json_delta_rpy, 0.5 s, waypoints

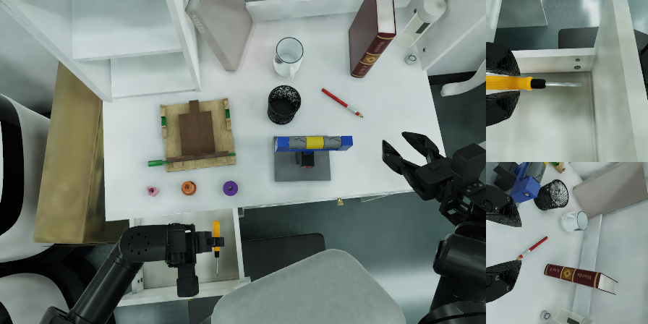R 378 -332 220, 79 22 -57, 27 -96 1, 47. L 184 126 -85, -6 -30 -95, 3 95 -31, 20. Camera 201 41 1003, 20 -2 -98, -10 -99 0

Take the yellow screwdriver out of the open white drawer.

{"right": {"position": {"x": -1.2, "y": -2.1, "z": -1.0}, "rotation": {"roll": -0.3, "pitch": 0.1, "yaw": -0.1}, "grip": 0.50}, "left": {"position": {"x": 3.0, "y": -43.9, "z": 23.6}, "rotation": {"roll": -0.8, "pitch": 18.4, "yaw": 29.2}, "grip": 0.00}}
